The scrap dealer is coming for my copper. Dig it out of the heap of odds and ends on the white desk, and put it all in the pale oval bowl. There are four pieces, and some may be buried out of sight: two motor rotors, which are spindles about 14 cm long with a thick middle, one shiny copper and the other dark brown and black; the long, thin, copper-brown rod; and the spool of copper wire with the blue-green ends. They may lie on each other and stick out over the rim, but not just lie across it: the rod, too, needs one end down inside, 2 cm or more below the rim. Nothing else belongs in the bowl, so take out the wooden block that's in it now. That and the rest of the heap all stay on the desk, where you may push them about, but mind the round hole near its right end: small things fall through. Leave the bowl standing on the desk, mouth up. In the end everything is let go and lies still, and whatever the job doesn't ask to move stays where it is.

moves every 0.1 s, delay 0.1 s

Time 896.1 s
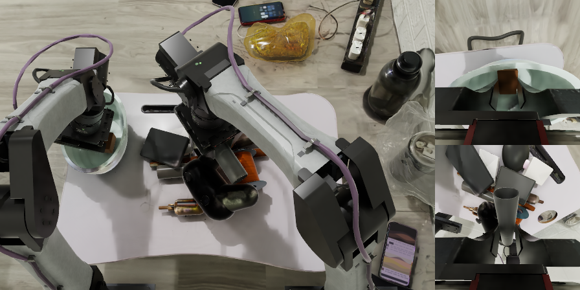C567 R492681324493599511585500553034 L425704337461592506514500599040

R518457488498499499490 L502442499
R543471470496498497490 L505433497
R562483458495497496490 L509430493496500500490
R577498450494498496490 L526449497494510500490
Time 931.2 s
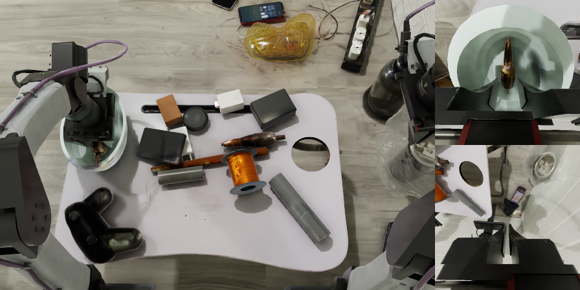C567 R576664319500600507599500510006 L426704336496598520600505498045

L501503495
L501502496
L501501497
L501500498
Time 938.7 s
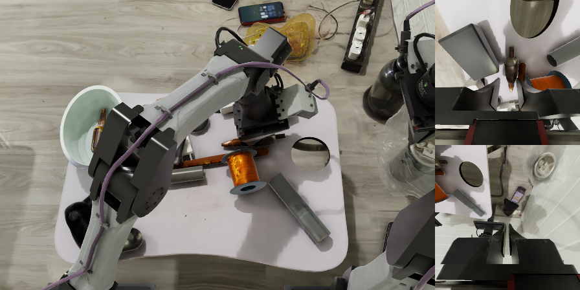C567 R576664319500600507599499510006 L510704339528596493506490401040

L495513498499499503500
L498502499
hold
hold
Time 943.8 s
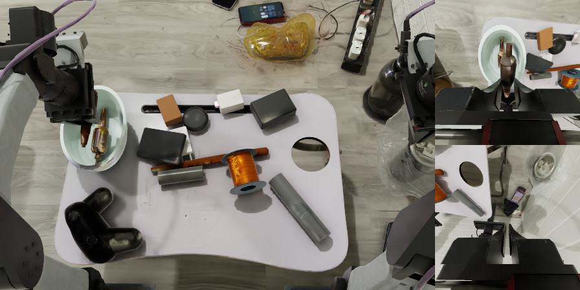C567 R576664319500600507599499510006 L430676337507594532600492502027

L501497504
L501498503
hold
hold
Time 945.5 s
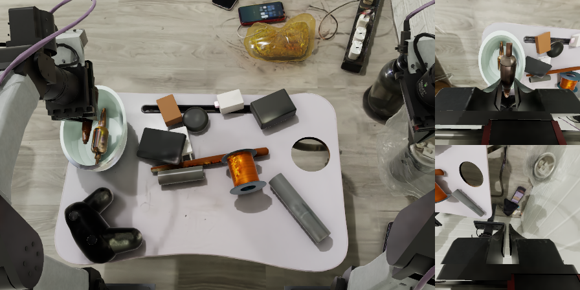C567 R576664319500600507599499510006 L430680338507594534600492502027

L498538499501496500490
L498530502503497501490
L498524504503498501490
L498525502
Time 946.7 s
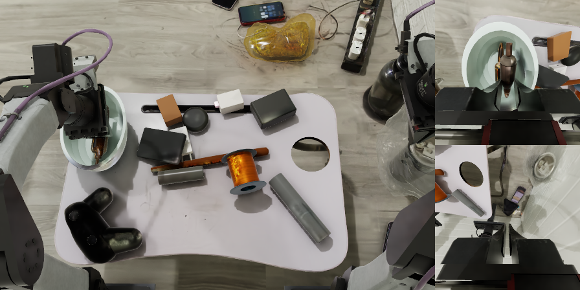C567 R576664319500600507599499510006 L430696338507592538599491505027

L499511494497500501514
L499508496498500501513
L498503499499500501512
L498503497
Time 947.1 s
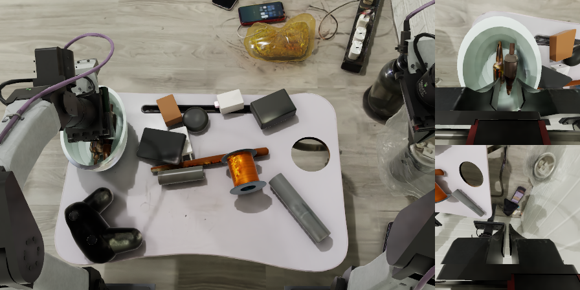C567 R576664319500600507599499510006 L430698338507592538599490505039

L499503494497500501500
L499503494
L500503494
L499503495
L500503495
L500502495
L500502495
L500502495
L500502496
L500502496
L500502496
L500502497
L500502496
L500502497
L500502497
L500502497
L500502497
L500501497
L500501497
L500490497
L501478497
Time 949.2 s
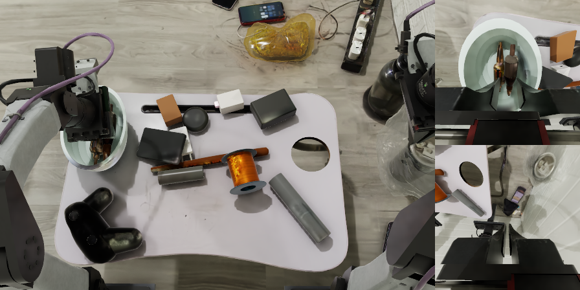C567 R576664319500600507599499510006 L430698338506593537599491505039

L501459498499504500500
L501440506503509501500
L503427512506519502500
L506424509506528502500
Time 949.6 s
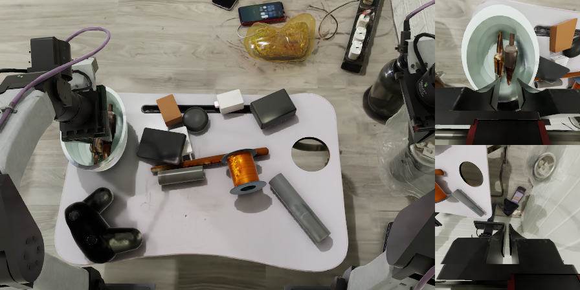C567 R576664319500600507599499510006 L430688336507595529600493501039

L519439501504535502500
L534454494502538500500
L553475489500541499500
L563485489500541499500
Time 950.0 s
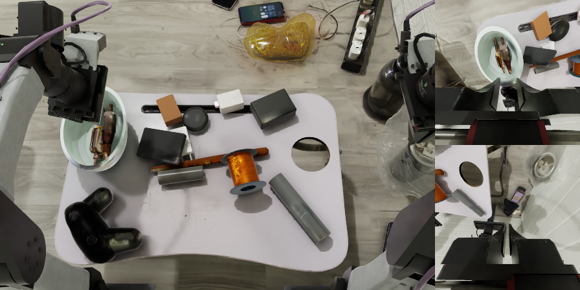C567 R576664319500600507599499510006 L436674335511596524595497469039

L568490492502540498494
L569492495503539498494
L568492497504538497494
L569491498504537496500
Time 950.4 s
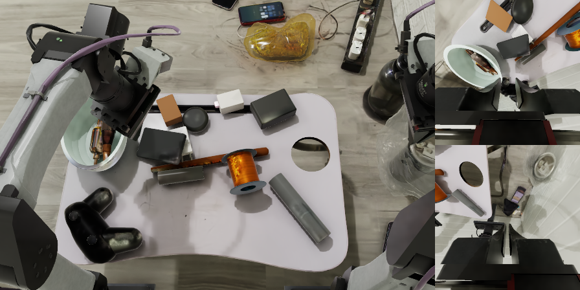C567 R576664319500600507599499510006 L456676329516598512575496433034

L564495499503536496500
L561499499502536495500
L551510499502536495500
L545519500501536495500
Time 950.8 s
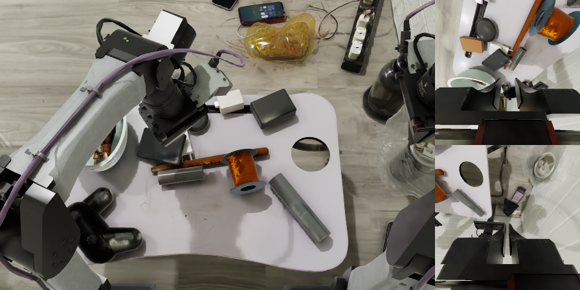C567 R576664319500600507599499510006 L473679326516599502546494411033

L533524503502532494500
L525528507502529493500
L519518509504520492500
L519507512506513491500
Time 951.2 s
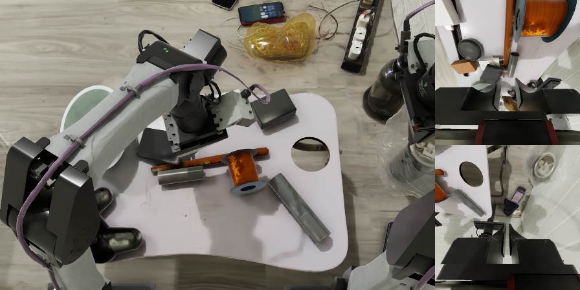C567 R576664319500600507599499510006 L476689324513599492521489403033

L520498512507508490500
L520496511506505490500
L519495510506504490500
L518495509505503491500
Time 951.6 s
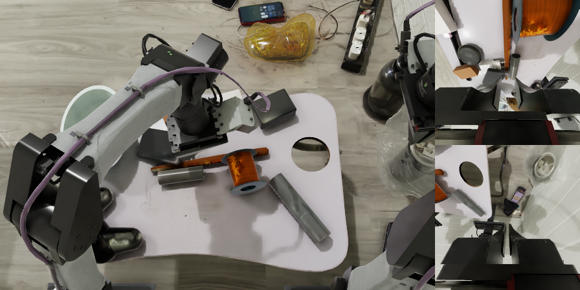C567 R576664319500600507599499510006 L478689325514599493516491402033

L516495508505502492500
L511495506504501494500
L507495505503500496500
L503495503502500498500
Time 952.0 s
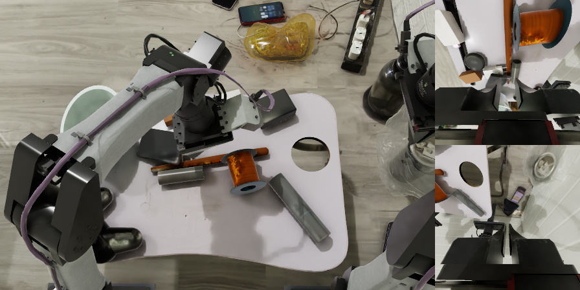C567 R576664319500600507599499510006 L481689327520598495514492401033

L500495501
L500495501
L499496501
L499496501
L499496500
L499497500
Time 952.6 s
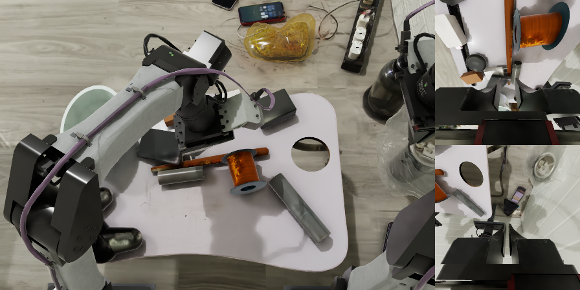C567 R576664319500600507599499510006 L482689327521598496514493401033

L499498500
hold
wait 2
L502511500499500500495
L504521500498501499495
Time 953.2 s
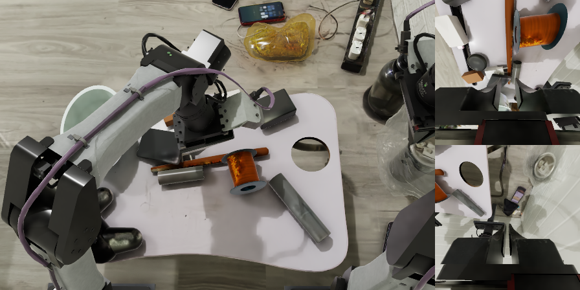C567 R576664319500600507599499510006 L482688327521598497514494401031

L507530500497501499500
L508536499496502498500
L509536499496502498500
L509536498496502499500
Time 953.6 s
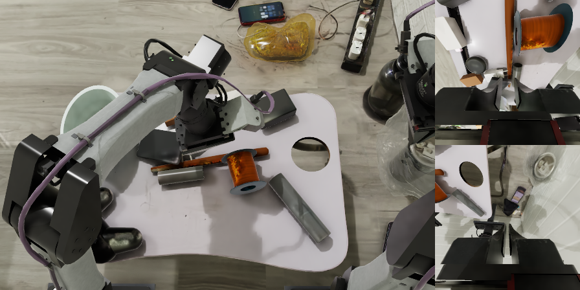C567 R576664319500600507599499510006 L483693327523597496513493401028

L508533498496501500500
L508531498497501500500
L507531497496500500500
L506532496496500501500
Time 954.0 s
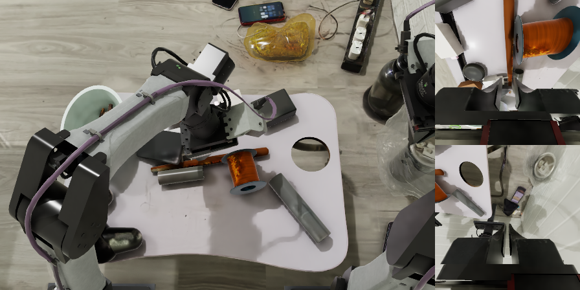C567 R576664319500600507599499510006 L484698327523597496511493401028

L506532495496500501500
L506532495496500501500
L504527495496499501500
L502523496496498501500
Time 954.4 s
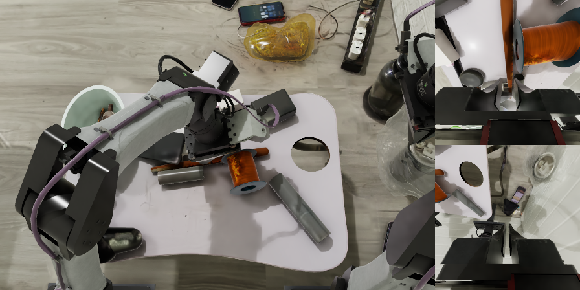C567 R576664319500600507599499510006 L486703327524597496510494401028

L501519496496498501500
L500518495495498501500
L500518494495498502500
L500518494495498502500
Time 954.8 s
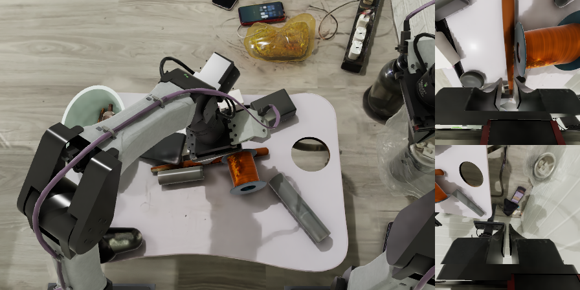C567 R576664319500600507599499510006 L486704327524597496510493401028

L499515494496498502500
L500509496497499501500
L501503498
hold
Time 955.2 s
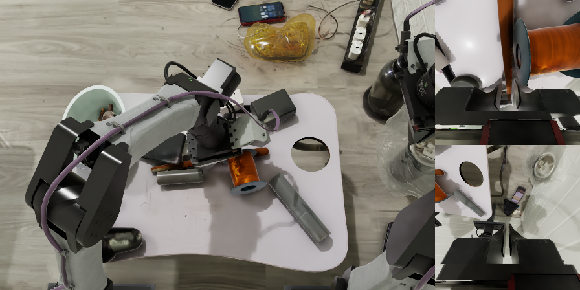C567 R576664319500600507599499510006 L486707326522597493511490401028

hold
L500499501500500500472
L500499501500500500472
L500499501500500500483
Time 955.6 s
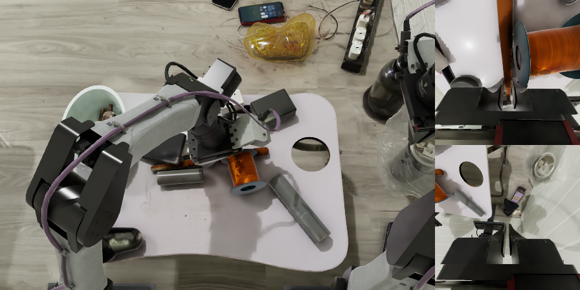C567 R576664319500600507599499510006 L486707326523597493512490401018

L500499501500500500483
L500499501500500500483
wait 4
L500492501500498500490
L500485501500495500490
L501478500500491500490
L500471499500488500490
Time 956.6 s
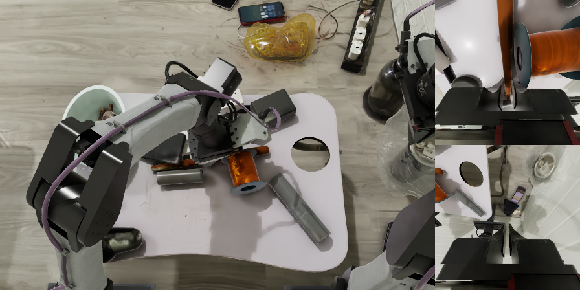C567 R576664319500600507599499510006 L487706326523597493514490402018

L501464497500484500490
L501456495501481500490
L500444496503479499490
L498433497506478499490
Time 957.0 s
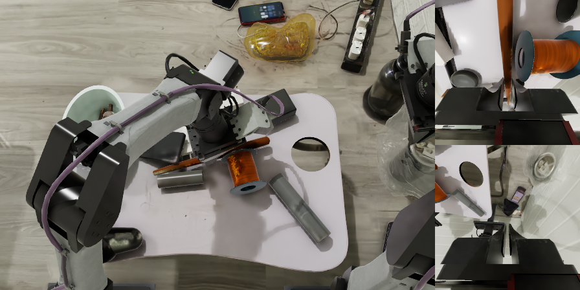C567 R576664319500600507599499510006 L488701326524597494530487405018

L493416500508473499490
L488404501510469500490
L472409507510464500490
L455419511510460501490
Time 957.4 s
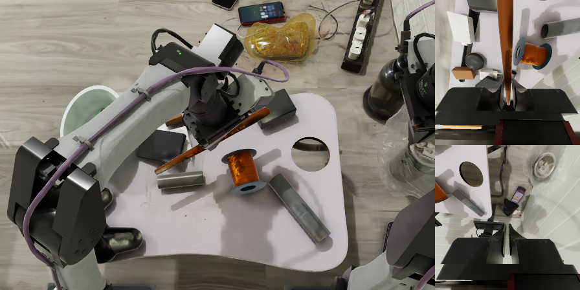C567 R576664319500600507599499510006 L490678328527596508552492415018

L432447518508459502490
L415468527508459503490
L409482533509461503490
L410488533510463502490
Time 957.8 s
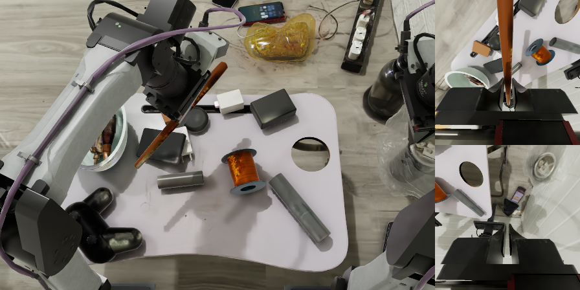C567 R576664319500600507599499510006 L468668336520596521582495443018

L415490534511466502490
L418489539514467502490
L423487542516468502490
L425489543516469503490
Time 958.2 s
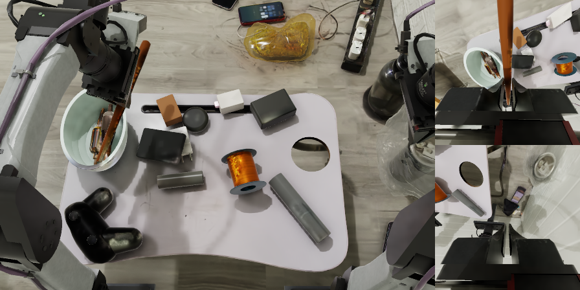C567 R576664319500600507599499510006 L442669345511595529597496475018

L438490539514475503490
L450490536513480504490
L469488528512487504490
L481485521511492504490
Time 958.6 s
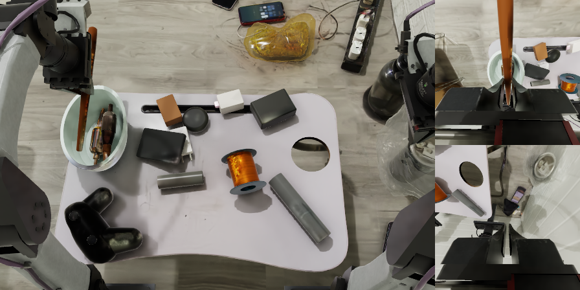C567 R576664319500600507599499510006 L427671351504594534600498496018

L488484516510495504490
L489484515509496504490
L489484514509496504490
L489485514509497504490
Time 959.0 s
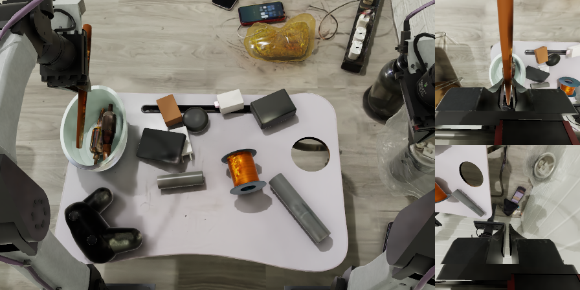C567 R576664319500600507599499510006 L427670352503593536600497498018

L490487512508497504490
L491489508506498503490
L494491504504498502490
L497492502503499501490
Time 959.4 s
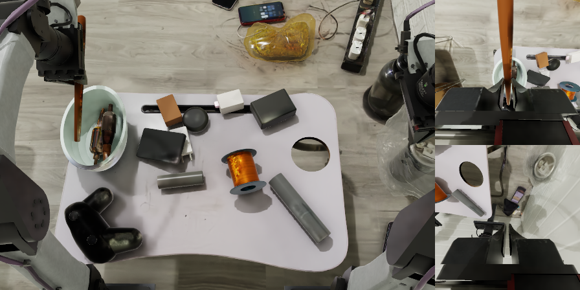C567 R576664319500600507599499510006 L425669355500591541600500500018

L499494500
L501495499
L501495499
L501495499
L501495499
L501496499
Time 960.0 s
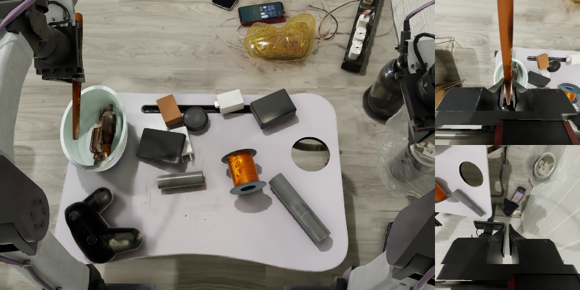C567 R576664319500600507599499510006 L424668356499591542600501501018

L501497499
hold
hold
hold
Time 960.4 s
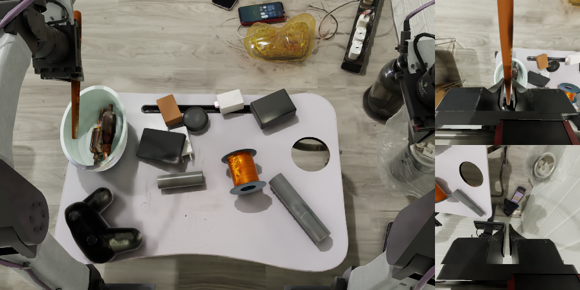C567 R576664319500600507599499510006 L424667355499590543600501501018

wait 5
L501512496502502500490
L502523494504503500490
L503537489506505500490
L503544490508506500490
L502539497509507500490
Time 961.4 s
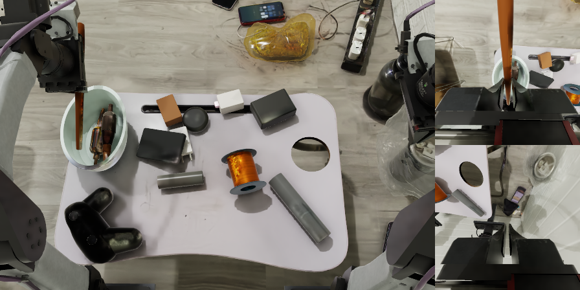C567 R576664319500600507599499510006 L425676350499590544600501500018

L502529504510506500490
L500520509510506500490
L499520506508505500490
L499522503506504499490
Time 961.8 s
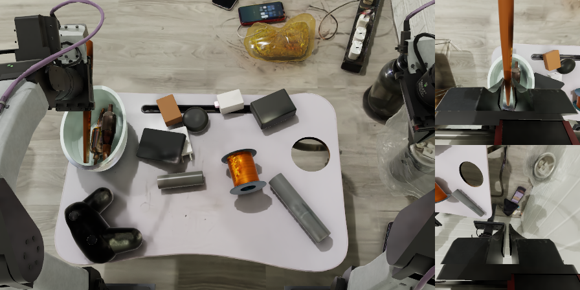C567 R576664319500600507599499510006 L425685350500586550600502498018

L499523502506504499490
L500517501504504499490
L501511500502504500490
L501506499501504500490
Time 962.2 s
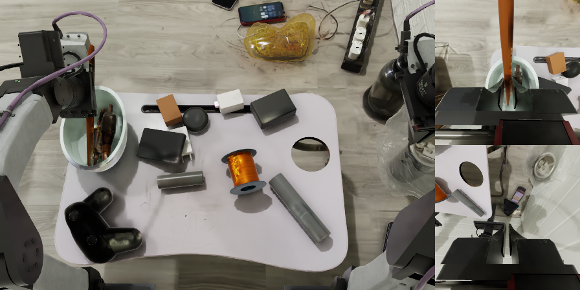C567 R576664319500600507599499510006 L424689350500584554600501498018

L501506498501504500490
L501507497500504500490
L502507497500504500490
L502505498500503499514
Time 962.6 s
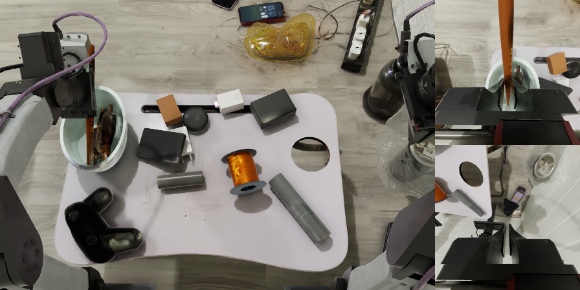C567 R576664319500600507599499510006 L424690350501584555600502496018

L501504498500502500513
L500502498499501500511
L501504496
L501506495497500500500
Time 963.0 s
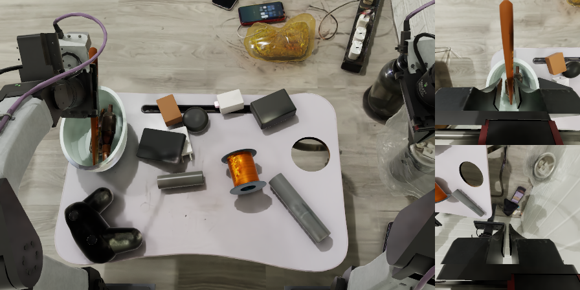C567 R576664319500600507599499510006 L425689351502582557600502494030

L500507495497500500500
L500507495497500500500
L500506496
L499505497
